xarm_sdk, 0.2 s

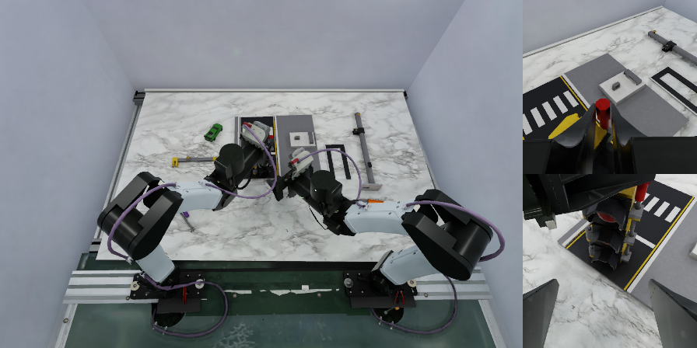R 305 -24 113, 77 60 -20, 62 -78 2, 85. L 390 8 177, 82 -58 1, -58 -82 2, 13. Camera -108 40 840, 49 -1 -87, -1 -100 0
right.set_servo_cartesian([305.1, -24.2, 113.0, 173.4, -78.3, 44.8])
right.set_gripper_position(842)
left.set_servo_cartesian([389.7, 7.6, 176.8, 58.1, -88.9, 86.8])
left.set_gripper_position(126)

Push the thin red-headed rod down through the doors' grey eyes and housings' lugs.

right.set_servo_cartesian([297.0, -29.8, 105.5, 175.3, -77.0, 43.1])
right.set_gripper_position(850)
left.set_servo_cartesian([390.2, 7.5, 175.0, 12.3, -88.7, 132.4])
left.set_gripper_position(0)
